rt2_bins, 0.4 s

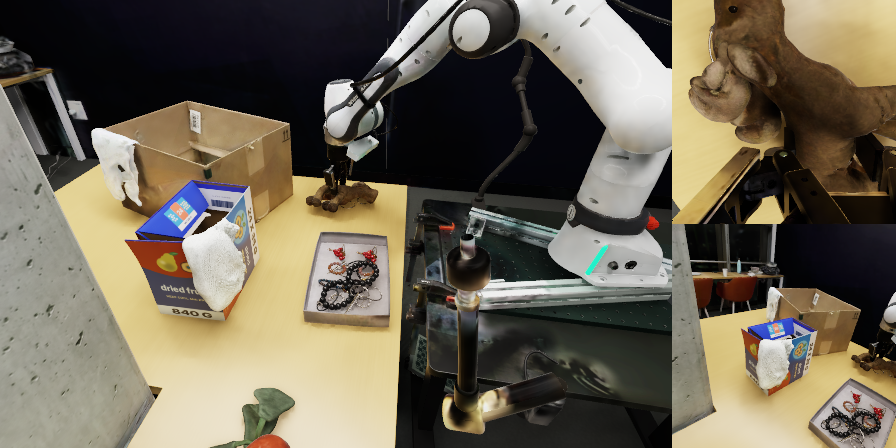R 623 -322 65, 1 0 -100, 34 94 0, 48. Camera 404 752 683, 17 -80 -57, -98 -21 0

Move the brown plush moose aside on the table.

0 140 161 127 128 128 88 231
